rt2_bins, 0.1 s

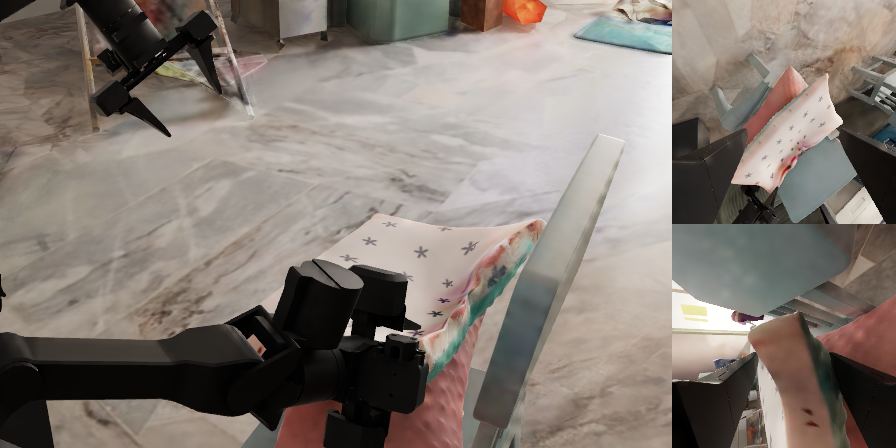R 306 -249 187, 91 14 -38, -35 -22 -91, 60. L 329 206 313, 43 -38 -82, 88 -4 47, 84. Camera -260 -861 791, 54 69 -47, 79 -61 0

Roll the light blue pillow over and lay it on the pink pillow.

0 129 127 124 128 128 127 181 126 126 128 127 131 129 4
